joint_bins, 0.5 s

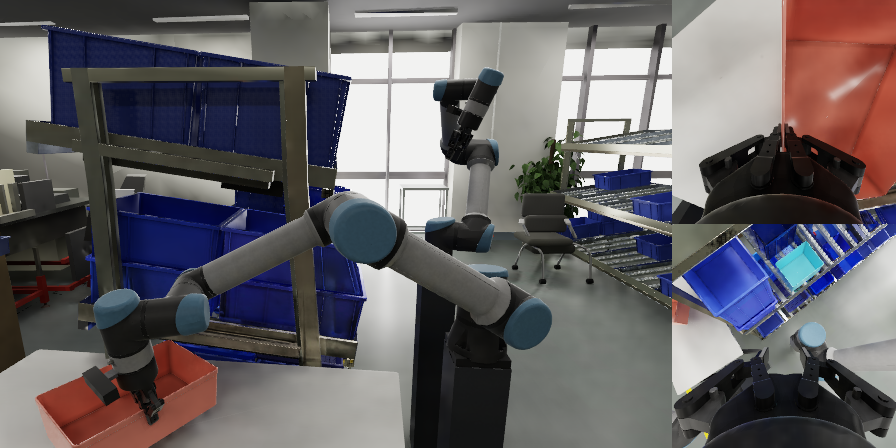R joints -106 -130 93 -49 -112 110, -5 -166 655, 35 -16 -92, -56 -83 -7, 50. L joints -166 -31 56 -112 -101 -42, 760 579 134, -1 -20 -98, 83 -54 11, 4. Camera 304 1259 718, 8 -97 -22, -100 -8 0

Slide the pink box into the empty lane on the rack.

128 128 128 128 128 128 150 117 68 173 152 140 196 1
